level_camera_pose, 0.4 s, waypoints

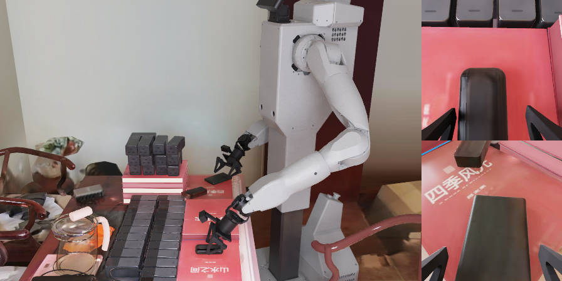R 58 914 2032, -58 55 -60, -70 3 71, 88. L -6 927 1416, -59 81 2, 1 -2 100, 68. Camera 996, 0 34 94, 100 0 0
R514728758442555440430503571088 L498732604441581502501498600068

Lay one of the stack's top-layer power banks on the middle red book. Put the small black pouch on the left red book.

R515715758446557438426502567090 L498721607440580499498500600070
